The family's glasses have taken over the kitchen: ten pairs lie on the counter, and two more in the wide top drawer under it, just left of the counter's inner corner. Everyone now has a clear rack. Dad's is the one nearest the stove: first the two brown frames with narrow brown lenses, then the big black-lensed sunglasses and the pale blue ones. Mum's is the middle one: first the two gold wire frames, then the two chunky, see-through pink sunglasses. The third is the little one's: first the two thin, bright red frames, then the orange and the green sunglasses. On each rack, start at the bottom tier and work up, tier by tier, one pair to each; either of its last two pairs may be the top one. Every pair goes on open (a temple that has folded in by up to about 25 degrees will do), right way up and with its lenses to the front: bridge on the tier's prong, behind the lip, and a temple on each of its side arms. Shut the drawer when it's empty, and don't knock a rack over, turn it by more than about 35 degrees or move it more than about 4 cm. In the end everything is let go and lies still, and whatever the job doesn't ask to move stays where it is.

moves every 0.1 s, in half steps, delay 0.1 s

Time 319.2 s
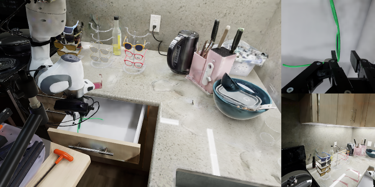C539 R427673404492600500400492498030e419504382

R508528501
R508524501
R508522501500498498470
R506522498498498498470
R504520498498498500474
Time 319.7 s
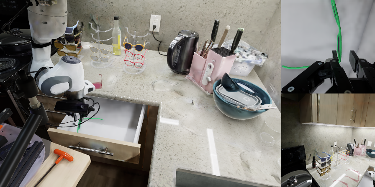C539 R428675404492600500400492498021e420506382

R502516500498498500484
R502510502500498500494
R500508502
R500508502
R500508502
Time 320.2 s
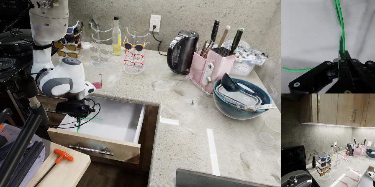C539 R428676404493600500400493497004e420507383

R500508502
R500508502
R500508502
R500508502
R500508502
R500508502
R500508502
R500508502
R500508502
R500508502
R500508502
R500508502
R500490502
R500470502
R500440502
R500408502
R498376502500498500497
R494352498
R499342508500490504497
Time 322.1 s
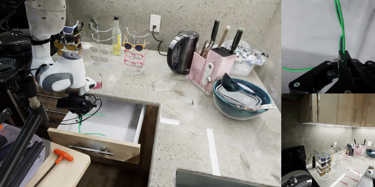C539 R431669406495600502400495496004e417501380

R507338519502482504497
R521344534506470502497
R537352543510460501497
R546360550510454499497
R552366556510450497497
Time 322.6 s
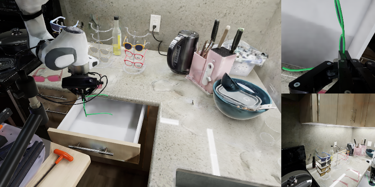C539 R436645416495600507402497480004e409483368

R557372561510450497497
R557374567510448495497
R557376569510448495497
R557378569510448495497
R554378571510450495497
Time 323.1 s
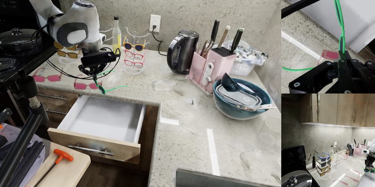C539 R449624430498599515414505450004e405476358

R554380573512450495497
R552380574513450493497
R550380576513450493497
R550380576511450491497
R550382578511450491497
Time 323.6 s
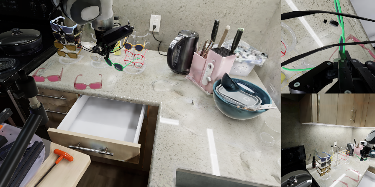C539 R463604446500597523435518426004e404475355

R546392582511454493497
R543402586508456495497
R537432591506466498497
R531458591504476500497
R520480576502484502497
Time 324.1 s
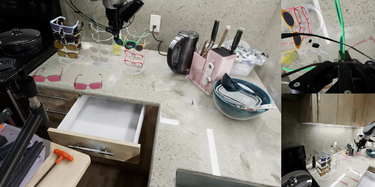C539 R473585461502595530458528414004e406476356

R512494569500490504497
R507500559498492506497
R508498551496496506497
R507496543496498506497
R503492532496500504497
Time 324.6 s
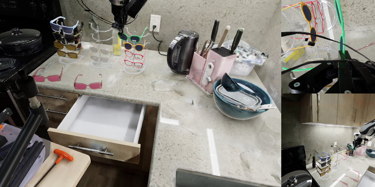C539 R476585473500595532463530412004e413482360

R502492526496502504497
R498490520494502504497
R499490518494502504497
R499490518494502504497
R498490520496502504497
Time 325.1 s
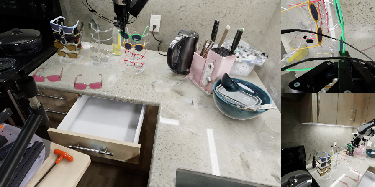C539 R478585478499595532464530412004e415485363

R497492516496502504497
R495492510494502504497
R494492504494502504497
R492490499494502504497
R492488497494502504497
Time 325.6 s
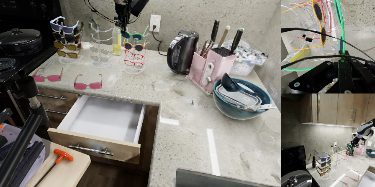C539 R479585480499595533464530412004e416487365

R490488497494502504497
R492490497
R494492500
R496496498
R498498496
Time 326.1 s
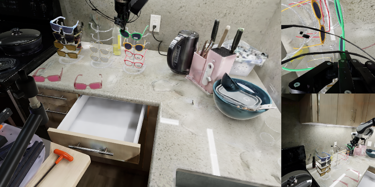C539 R478584480498595530463527411004e416487365

R500500496
R500500496
hold
hold
hold
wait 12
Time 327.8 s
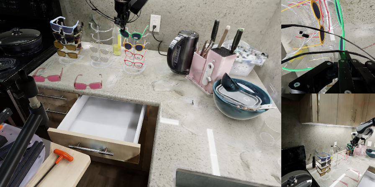C539 R478584480498595530463527411004e416487365

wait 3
R503500516
R505500533
R510500551
R515500567500502500497
R518506572
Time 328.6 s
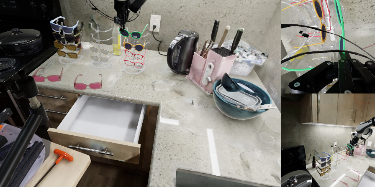C539 R477583482499596530464527411004e416488367

R522510572
R527514568
R529516565
R527516558
R526514554
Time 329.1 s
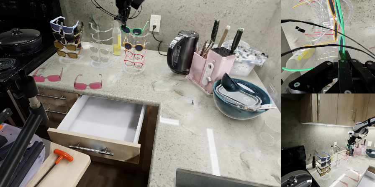C539 R479582491499596529464527411004e417493373

R522514548
R521514544
R517514534
R516514525
R514522519
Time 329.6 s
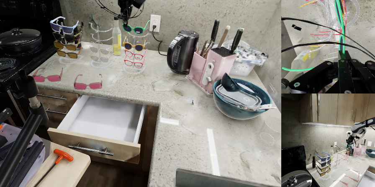C539 R480582496499596530464527411004e419498377

R513530515
R511538513
R509540515
R509534515
R511532517
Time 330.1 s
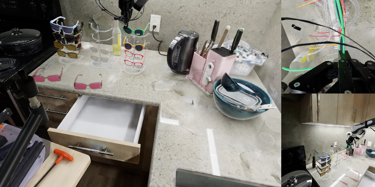C539 R481586496498596529464526411004e420500378

R512530519
R512532519
R512532519
R512532521504504498497
R512528521504504498497
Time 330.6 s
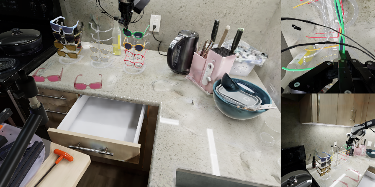C539 R480589496498596528464525410004e420501378

R510524521504504500497
R511520519504504500497
R511518519504504500497
R511516519504504500497
R511516519504504500497
R511516517
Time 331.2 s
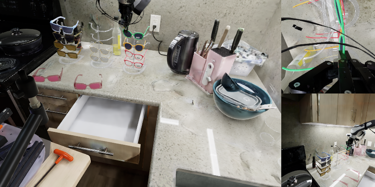C539 R481590497498596528463525411004e420502379

R509512515
R507506511
R504504504
hold
hold
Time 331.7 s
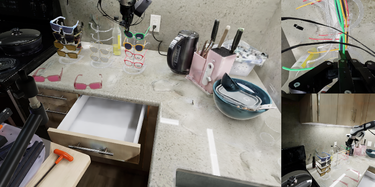C539 R482592499498595530462527412004e421504380

hold
hold
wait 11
R498502498500500500529
R498500498500500500529
R498500498500500500527
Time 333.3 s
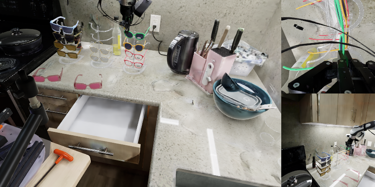C539 R482592498498596529462526411011e421505380

R500492502502500498517
R502486506502500498507
R502486504
R500488502
R500488502
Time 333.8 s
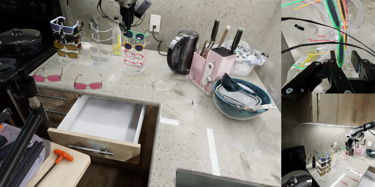C539 R482593498499596529462527411033e421505380

R498490502
R498492502
R498496500
hold
R498488498
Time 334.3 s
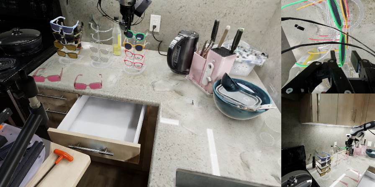C539 R482592499499595530462527412032e421504380

R498476496
R497458484
R494446469
R483446442
R469452417496498502500
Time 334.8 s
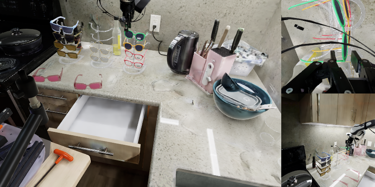C539 R483586498501595531463529412032e420501378

R466468423
R448490422494496498500
R434510424495494492500
R429520430497492490500
R423532430495492486500
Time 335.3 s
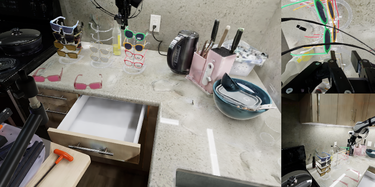C539 R476582487504596528465527410032e415489370

R424536428493492483500
R424540426492492479500
R445530437493494483500
R445530439491496481500
R445530439492496479500
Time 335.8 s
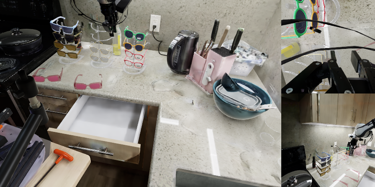C539 R464589479510596524473526407032e407481367

R437536439492494477500
R446528449493496483500
R444526449493496483500
R444526447493496481500
R438532445494494479500
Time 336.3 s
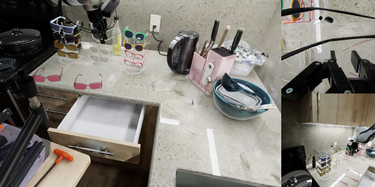C539 R454596471519596519480523405032e400477365

R448526454495496484500
R444526453495496484500
R444526451493496481500
R436530449494494479500
R447524460495496486500
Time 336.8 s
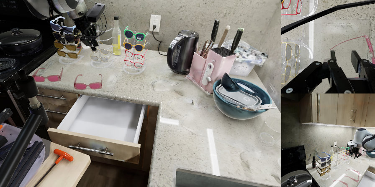C539 R443603464530594515487519403032e393474365

R445524457495494486500
R445526457495494484500
R438532451493494481500
R447524460495496486500
R447524458493496485500
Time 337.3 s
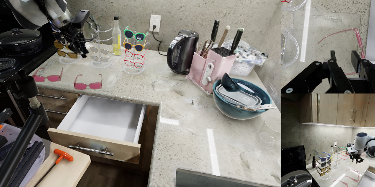C539 R431610456539591512494516401032e388472366

R450524454489496483500
R444528447488496479500
R455522458489498483500
R455524458489498481500
R457526458489498481500
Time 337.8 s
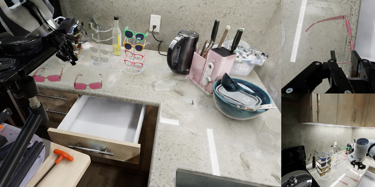C539 R420616449546588509500510400032e385472367

R457530458489496481500
R465526467491498485500
R476532476493498487500
R487536483495500490500
R495540486495500492500
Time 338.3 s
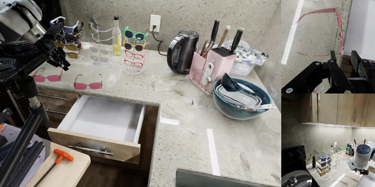C539 R412621443553584506504505400032e381473369

R497540488495500492500
R499532492495500494500
R502528498496500494500
R508524503
R511522507
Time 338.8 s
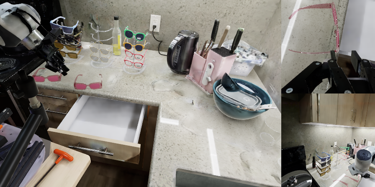C539 R411626440556583504505502400032e382475373

R513524509
R515526509
R515522509
R513518509
R509514509
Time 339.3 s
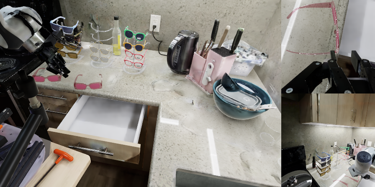C539 R412628439556583504505502400032e383476375

R507510509
R507510509
R505508508
R504506506
R502504504
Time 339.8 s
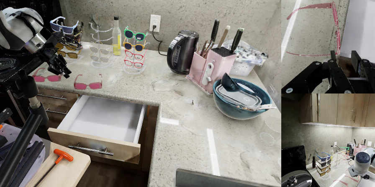C539 R413630440557582504505502400032e384477376

hold
hold
hold
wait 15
R517520493
R529540490
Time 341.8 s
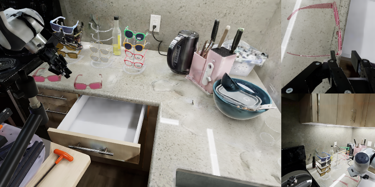C539 R413630441557582504505502400032e384478377

R531548488500502500500
R527560492
R520564502498504506500
R517560509500502506500
R517556513500502506500
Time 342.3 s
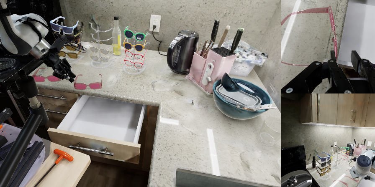C539 R419635438559580504504501400032e387480380

R511548513500502506500
R509544513499502508500
R507542513501500508500
R507542511502500506500
R507542509501500508500
